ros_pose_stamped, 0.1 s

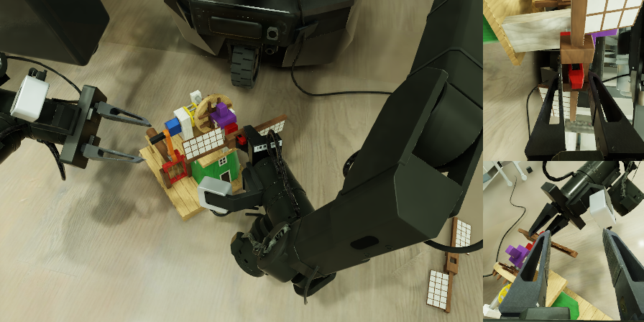R 272 -43 281, -4 100 -8, 92 0 -40, 44. L 169 87 206, -82 -54 -19, -18 -7 98, 19. Camera 516 163 642, -56 -14 -82, -25 97 0
right_pose: {position: {x: 0.2716, y: -0.0432, z: 0.2807}, orientation: {x: -0.608, y: -0.415, z: -0.357, w: 0.574}}
right_gripper: {position: 0.0444}
left_pose: {position: {x: 0.1691, y: 0.0873, z: 0.2061}, orientation: {x: 0.672, y: -0.379, z: -0.294, w: 0.565}}
left_gripper: {position: 0.0195}

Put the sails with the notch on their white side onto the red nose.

right_pose: {position: {x: 0.2716, y: -0.0431, z: 0.2806}, orientation: {x: -0.608, y: -0.415, z: -0.357, w: 0.575}}
right_gripper: {position: 0.0454}
left_pose: {position: {x: 0.1661, y: 0.0843, z: 0.2050}, orientation: {x: 0.672, y: -0.377, z: -0.297, w: 0.565}}
left_gripper: {position: 0.0000}
